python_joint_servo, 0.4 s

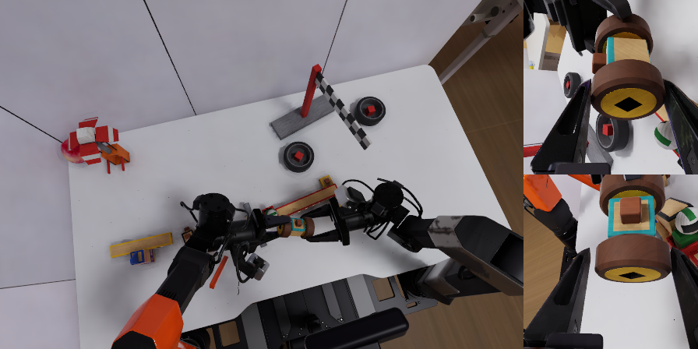R joints 32 101 -21 -68 54 16, 215 -34 133, 4 99 -15, 87 -11 -49, 57. L joints -34 97 -51 -6 -53 104, 229 23 148, -7 -92 -39, -39 39 -84, 52. Camera 177 86 823, 27 -7 -96, -26 -97 0
right.servo_j([0.554, 1.755, -0.358, -1.186, 0.950, 0.286])
right.gripper.move(0.057)
left.servo_j([-0.589, 1.698, -0.895, -0.103, -0.931, 1.808])
left.gripper.move(0.052)

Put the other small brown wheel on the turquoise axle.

right.servo_j([0.554, 1.757, -0.356, -1.196, 0.946, 0.288])
right.gripper.move(0.035)
left.servo_j([-0.589, 1.697, -0.895, -0.101, -0.934, 1.808])
left.gripper.move(0.038)
